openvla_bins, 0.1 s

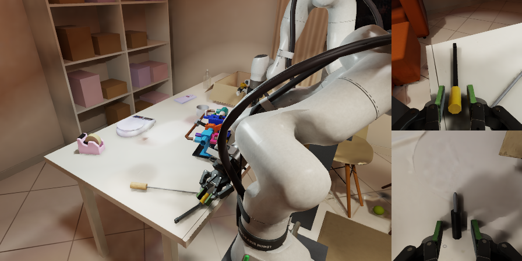R 347 -96 1486, 0 88 48, 35 -45 82, 41. L 29 235 865, -63 71 -31, -67 -29 69, 32. Camera 642, -1 -88 -48

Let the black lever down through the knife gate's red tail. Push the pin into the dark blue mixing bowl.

128 128 128 128 128 128 107 128 129 129 128 129 128 87
